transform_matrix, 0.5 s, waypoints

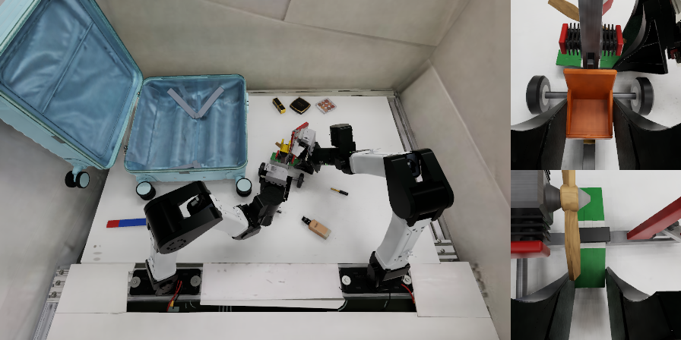R 394 -111 34, 34 79 -51, 93 -37 4, 32. L 312 -36 74, 93 -33 -17, -33 -94 1, 44. Camera -115 39 850, 51 0 -86, -1 -100 -1
right matrix: 0.154 0.928 0.340 0.394 0.484 -0.371 0.792 -0.111 0.861 0.042 -0.507 0.034; gripper: 0.032
left matrix: 0.165 -0.333 0.929 0.312 -0.045 -0.943 -0.330 -0.036 0.985 0.013 -0.170 0.074; gripper: 0.044

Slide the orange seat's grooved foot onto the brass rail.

right matrix: 0.162 0.923 0.348 0.395 0.484 -0.382 0.787 -0.112 0.860 0.041 -0.509 0.034; gripper: 0.045
left matrix: 0.167 -0.336 0.927 0.311 -0.051 -0.942 -0.332 -0.036 0.985 0.008 -0.174 0.074; gripper: 0.061
